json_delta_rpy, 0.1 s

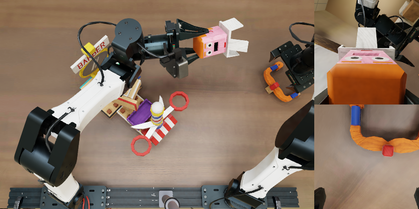R 368 -396 140, 13 9 -99, -85 -50 -16, 95. L 366 -120 327, 8 -99 7, -48 -10 -87, 54. Camera 32 -2 896, 29 -1 -96, 0 -100 1

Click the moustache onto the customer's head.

{"right": {"position": {"x": -0.5, "y": -1.6, "z": -1.6}, "rotation": {"roll": -0.5, "pitch": 0.1, "yaw": 0.1}, "grip": 1.00}, "left": {"grip": 0.40}}
